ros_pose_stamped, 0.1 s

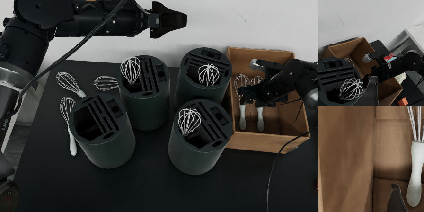R 505 -188 106, 16 22 -96, 5 -98 -21, 43. L 448 78 461, 47 -80 -37, -57 -60 56, 76. Camera 86 44 800, 47 6 -88, 13 -99 0
right_pose: {position: {x: 0.5053, y: -0.1884, z: 0.1058}, orientation: {x: -0.991, y: -0.016, z: -0.081, w: 0.107}}
right_gripper: {position: 0.0435}
left_pose: {position: {x: 0.4480, y: 0.0779, z: 0.4606}, orientation: {x: 0.812, y: -0.160, z: 0.373, w: 0.420}}
left_gripper: {position: 0.0759}

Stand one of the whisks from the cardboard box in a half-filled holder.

right_pose: {position: {x: 0.5320, y: -0.1949, z: 0.1213}, orientation: {x: -0.987, y: -0.014, z: -0.110, w: 0.119}}
right_gripper: {position: 0.0437}
left_pose: {position: {x: 0.4464, y: 0.0799, z: 0.4684}, orientation: {x: 0.809, y: -0.159, z: 0.383, w: 0.417}}
left_gripper: {position: 0.0762}
